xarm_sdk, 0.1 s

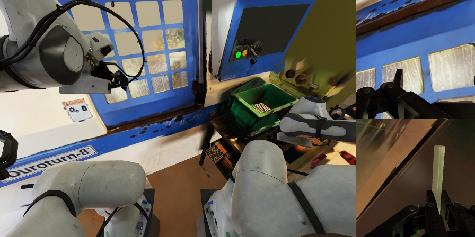R 319 -576 22, -4 0 -100, 35 94 -1, 12. L 349 262 399, 46 -2 -89, 0 100 -2, 88. Camera -107 -4 700, 69 0 -72, 0 -100 0
right.set_servo_cartesian([318.8, -576.4, 21.6, -179.2, -2.0, 159.5])
right.set_gripper_position(115)
left.set_servo_cartesian([349.2, 262.4, 398.8, -178.6, 27.7, -179.3])
left.set_gripper_position(850)

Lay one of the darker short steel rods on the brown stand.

right.set_servo_cartesian([333.9, -574.3, 8.6, -180.1, -0.1, 158.9])
right.set_gripper_position(0)
